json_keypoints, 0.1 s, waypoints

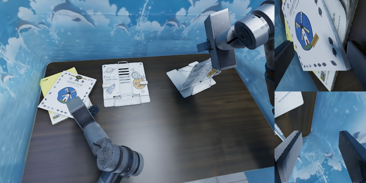R 588 -219 234, 62 -40 -68, 78 20 60, 35. L 466 286 57, 68 41 -62, -53 -31 -79, 50. Camera 228 129 581, 48 -13 -87, -14 -99 7
{"right": {"points": [513.9, -171.3, 315.1, 566.9, -224.7, 217.7, 609.6, -213.7, 250.3]}, "left": {"points": [385.1, 237.2, 130.6, 447.8, 275.0, 29.3, 484.8, 296.7, 84.4]}}

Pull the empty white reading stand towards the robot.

{"right": {"points": [488.0, -192.4, 342.6, 521.4, -234.4, 231.7, 570.4, -225.0, 257.0]}, "left": {"points": [377.0, 232.0, 151.8, 439.3, 269.5, 50.0, 476.9, 291.2, 105.4]}}
